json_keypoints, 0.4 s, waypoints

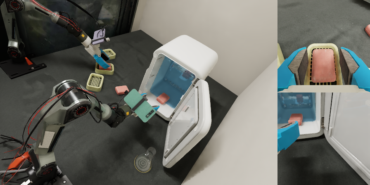R 545 -255 118, 92 22 -33, 23 -97 0, 85. L 478 167 67, 66 -29 -69, -40 -92 1, 65. Camera 14 -653 786, 52 50 -69, 83 -50 27
{"right": {"points": [434.5, -281.1, 158.2, 532.4, -203.9, 118.3, 556.6, -305.6, 118.0]}, "left": {"points": [398.9, 202.4, 149.7, 461.6, 128.1, 67.5, 495.4, 206.3, 66.8]}}

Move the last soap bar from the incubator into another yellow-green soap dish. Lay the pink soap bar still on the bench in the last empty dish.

{"right": {"points": [434.5, -281.1, 158.0, 532.4, -203.9, 118.0, 556.6, -305.6, 117.8]}, "left": {"points": [395.1, 157.4, 187.3, 451.3, 85.2, 98.6, 484.9, 164.0, 97.2]}}
